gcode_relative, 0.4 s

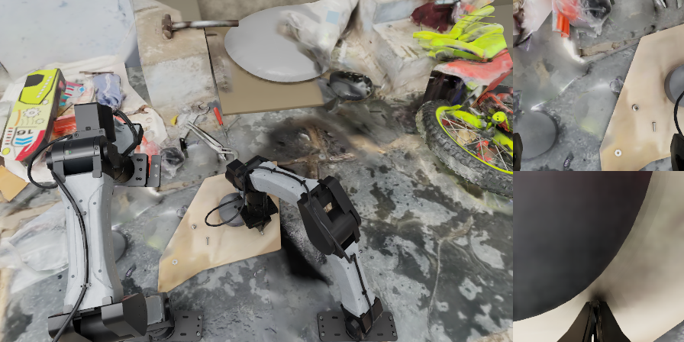R 271 1 21, -18 -9 -98, 44 -90 0, 5. L 271 292 304, 47 0 -88, 0 -100 0, 98. Camera -133 35 907, 57 -2 -82, 0 -100 3

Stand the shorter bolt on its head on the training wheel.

T1 G91 G1 X4.5 Y9.4 Z35.1 A1.1 B-6.3 C-1.7 S0.0
